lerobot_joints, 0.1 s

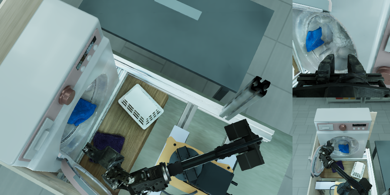R joints 47 -34 36 -54 60 158, 241 94 351, 84 -15 -52, 53 1 85, 23. Camera 86 94 1147, 11 -22 -97, -89 -46 0
{"j1.pos": 46.6, "j2.pos": -34.4, "j3.pos": 36.0, "j4.pos": -54.1, "j5.pos": 59.8, "j6.pos": 157.8, "grip.pos": 42}

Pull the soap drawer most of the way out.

{"j1.pos": 47.8, "j2.pos": -33.4, "j3.pos": 32.8, "j4.pos": -63.9, "j5.pos": 55.1, "j6.pos": 161.9, "grip.pos": 42}
